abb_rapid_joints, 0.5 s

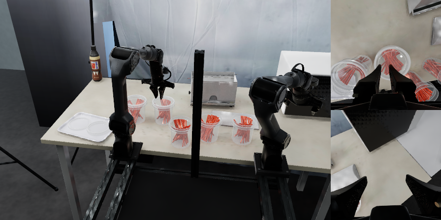R joints -35 55 -34 4 40 -6, 200 -428 193, 50 -30 -81, -52 -85 0, 100. L joints -18 94 -65 -2 62 -3, 298 201 142, 9 -5 -99, -23 -97 2, 20. Camera -966 -34 836, 85 14 -52, 16 -99 0
T_ROB_R: MoveAbsJ [-35.1,55.2,-33.8,4.0,39.8,-6.1], vmax, fine, tool0;
T_ROB_R: g_MoveTo 99.8;
T_ROB_L: MoveAbsJ [-18.2,94.2,-65.2,-1.8,62.4,-2.6], vmax, fine, tool0;
T_ROB_L: g_MoveTo 20.4;

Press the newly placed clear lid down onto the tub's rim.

T_ROB_L: MoveAbsJ [-23.1,94.0,-64.6,-0.9,61.8,-8.3], vmax, fine, tool0;
T_ROB_L: g_MoveTo 19.9;
